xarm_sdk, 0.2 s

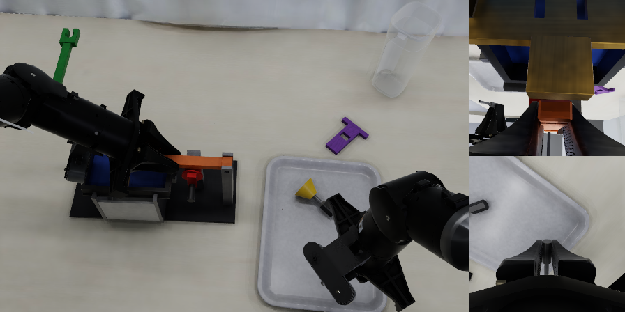R 207 -195 75, 2 2 -100, -84 -54 -3, 11. L 327 81 126, 3 -74 -67, 100 4 0, 16. Camera -15 -45 743, 50 4 -86, 8 -100 0
right.set_servo_cartesian([206.5, -195.3, 74.9, -178.3, 0.6, -57.0])
right.set_gripper_position(95)
left.set_servo_cartesian([326.8, 81.2, 126.4, -179.6, 47.9, 92.8])
left.set_gripper_position(134)

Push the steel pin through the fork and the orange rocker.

right.set_servo_cartesian([210.0, -167.7, 90.1, -177.2, 5.6, -76.2])
right.set_gripper_position(0)
left.set_servo_cartesian([326.8, 81.2, 126.5, -179.6, 47.9, 92.8])
left.set_gripper_position(0)
